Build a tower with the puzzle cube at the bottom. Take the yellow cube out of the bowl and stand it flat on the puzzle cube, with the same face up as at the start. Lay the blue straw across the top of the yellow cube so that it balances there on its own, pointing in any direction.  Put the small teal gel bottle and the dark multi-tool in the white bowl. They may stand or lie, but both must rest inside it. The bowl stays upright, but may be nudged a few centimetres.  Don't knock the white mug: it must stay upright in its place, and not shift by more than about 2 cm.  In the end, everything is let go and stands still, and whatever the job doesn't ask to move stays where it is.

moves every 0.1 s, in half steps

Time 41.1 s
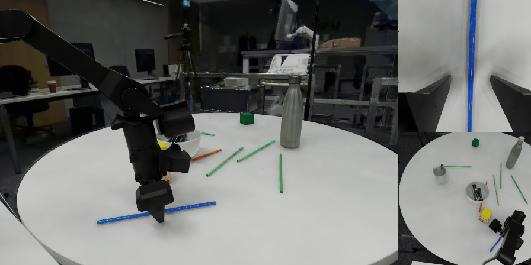C516 R477579363515599503526499403061

hold
hold
hold
R502500500500500498460
R500500500500500498460
R500500500500500500460
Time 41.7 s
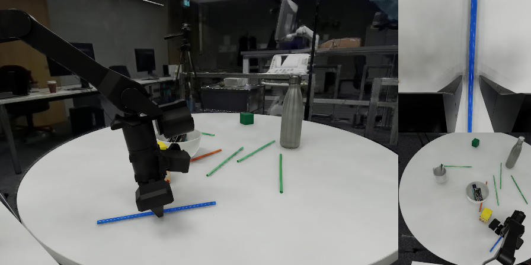C516 R477579363516599504526500403015

R500500500500500500476
hold
hold
hold
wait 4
R500478500
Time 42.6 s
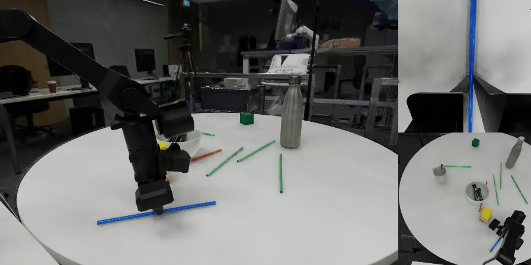C516 R477579363516599504526500403005

R498438500
R498424500
R498456500
R500490500
hold
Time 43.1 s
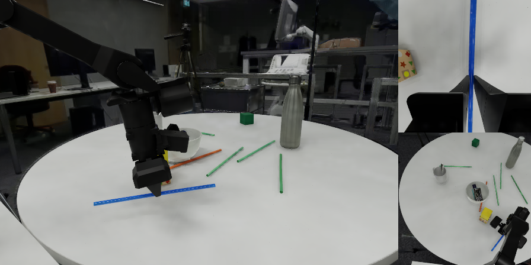C516 R477569363516599504526500403005

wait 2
R502496506
R503486524500498502496
R507468546500494500496
R506454566500490500496
R500446580500488500496
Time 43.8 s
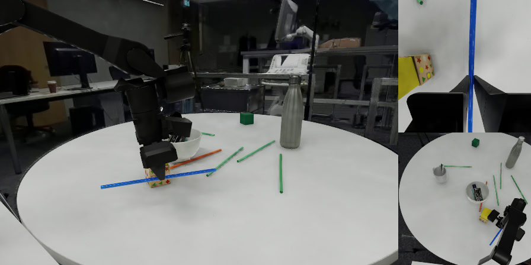C516 R478562373515599504531500405005

R493440587500488500496
R485438591502486500496
R477440587502486500496
R470446578500488500496
R470452564500490500496
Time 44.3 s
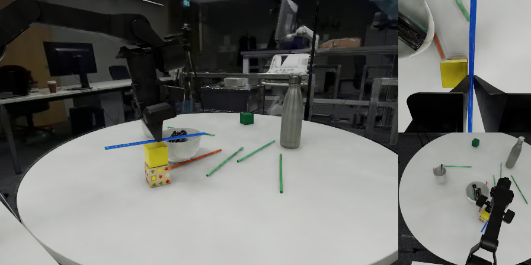C516 R474549393515599507540500409005

R475462549500492500496
R483478527
R493492512
hold
hold
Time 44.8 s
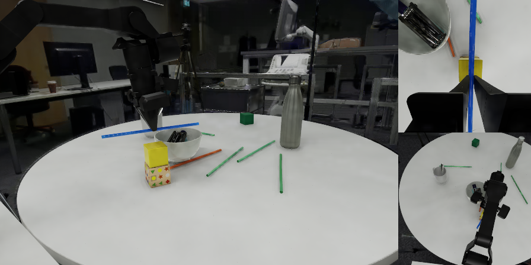C516 R470544400514599507544500410005

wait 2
R502518500
R502550498
R502562496
R500538496
R500508498
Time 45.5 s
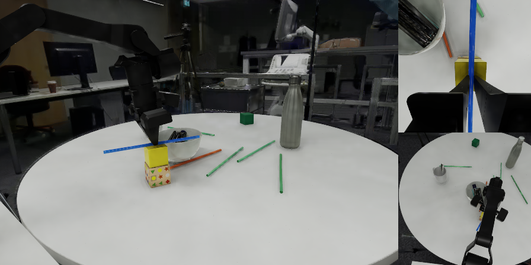C516 R470553399514599506543500410005

hold
hold
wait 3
R500498502500500500540
R498496502500498500540
R500492500500500500540
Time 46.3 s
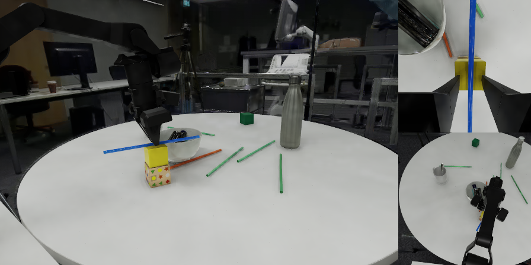C516 R470552399514599506543500410043

R500490500500500500537
R500480502500500500518
R500474502500500500508
R500476502
R500478500
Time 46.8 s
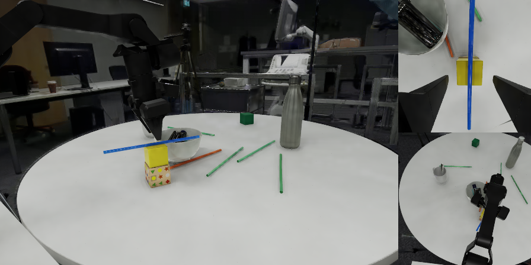C516 R470548399514599507544500410069

R500474500
R500478500
R498478500
R496476500
R498478500
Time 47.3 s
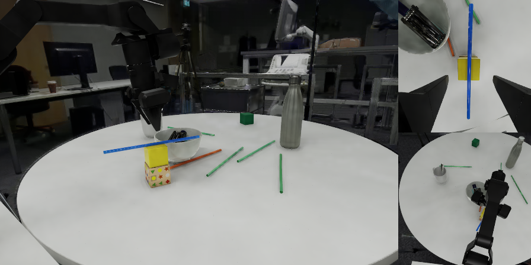C516 R470542399514599507544500410069

R500490498
hold
hold
hold
hold
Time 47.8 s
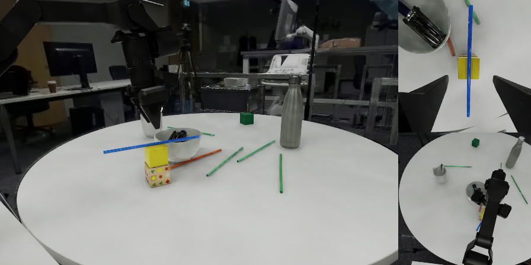C516 R470541399514599506544500410069

hold
hold
hold
hold
hold
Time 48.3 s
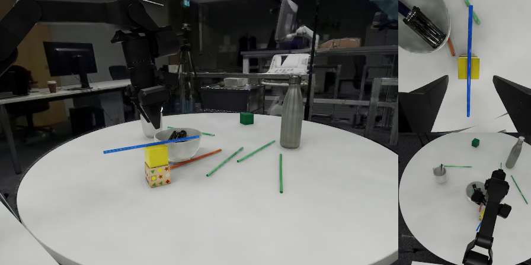C516 R470541399514599506544500410069

hold
hold
hold
hold
hold
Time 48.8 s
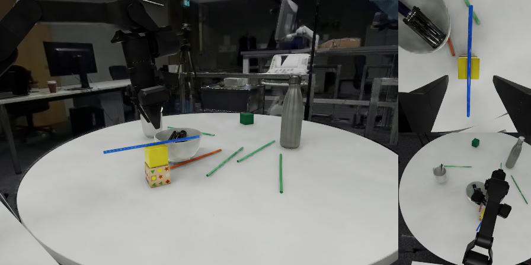C516 R470541399514599506544500410069

done
